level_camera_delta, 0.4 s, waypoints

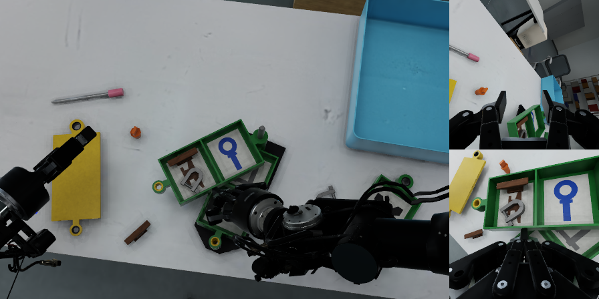R -12 922 157, -49 80 36, 83 31 46, 0. L -239 823 237, 55 37 75, 53 -85 3, 52. Camera 1019, 0 97 25, 100 0 0

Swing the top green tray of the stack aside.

R468499527504500505500 L500500500500500500501
